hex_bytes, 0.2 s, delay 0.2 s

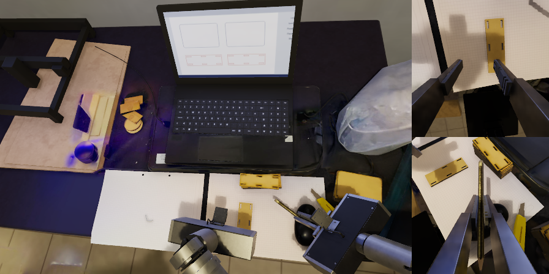R 113 733 120, -46 79 40, 65 0 76, 7. L -63 746 100, 11 97 24, 97 -5 -22, 43. Camera 809, -14 90 42, 99 15 0

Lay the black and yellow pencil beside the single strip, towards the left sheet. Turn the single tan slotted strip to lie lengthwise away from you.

800800800800800800FD275E5757137E28658B6874
